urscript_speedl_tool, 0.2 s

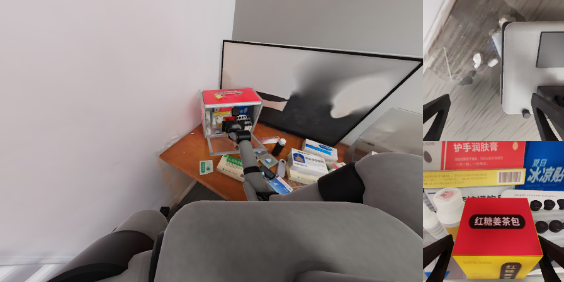R 128 469 613, -9 38 92, 100 0 9, 89. L -229 756 76, 0 100 9, 100 0 -1, 89. Base. Camera 569, 0 72 70, 100 -1 0

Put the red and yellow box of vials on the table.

speedl(in_tool([0.007, 0.008, 0.007, -0.01, 0.05, 0.01]), a=5) # right
rq_move(120) # right
speedl(in_tool([0.000, 0.000, 0.000, 0.00, 0.00, 0.00]), a=5) # left
rq_move(3) # left
set_base([0.000, 0.000, 0.00])
